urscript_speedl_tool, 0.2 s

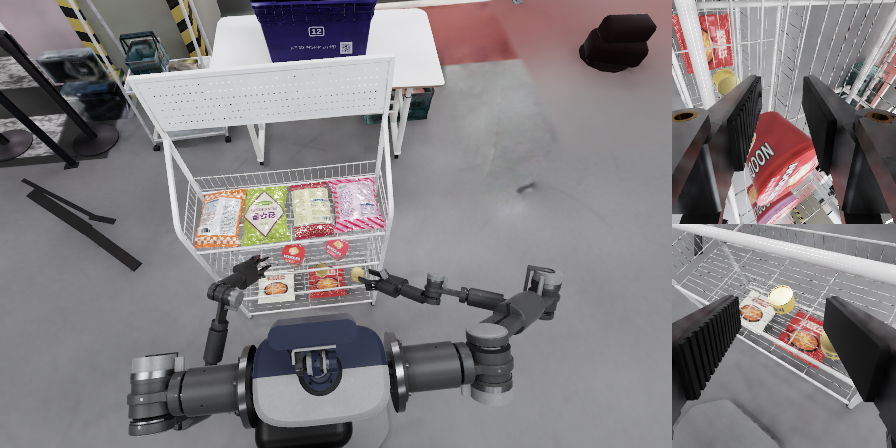R 87 1424 545, -63 59 50, 74 25 63, 53. L -314 1367 582, 30 74 61, -21 -57 80, 27. Camera 1163, -2 87 48, 100 2 0

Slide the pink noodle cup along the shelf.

speedl(in_tool([0.146, -0.044, 0.072, -0.08, 0.74, -0.54]), a=5) # right
rq_move(79) # right
speedl(in_tool([-0.106, 0.024, 0.093, -0.41, -0.46, 0.53]), a=5) # left
rq_move(179) # left
